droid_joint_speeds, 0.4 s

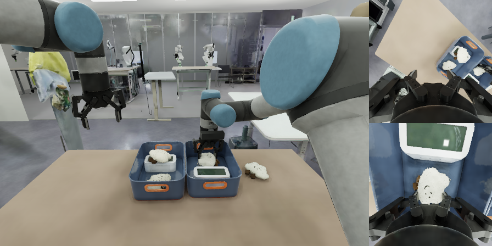R joints -167 -49 78 -119 -90 187, 678 -118 44, 0 0 -100, -9 100 0, 58. L joints -214 -88 95 -97 -90 -73, 493 235 289, 0 0 -100, 62 -78 0, 85. Camera -27 -24 505, 92 1 -38, 1 -100 -1

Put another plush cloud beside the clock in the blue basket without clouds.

[0.00, 0.00, 0.00, 0.00, 0.00, 0.00, 0.79, 0.00, 0.00, 0.00, 0.00, 0.00, 0.00, 0.00]
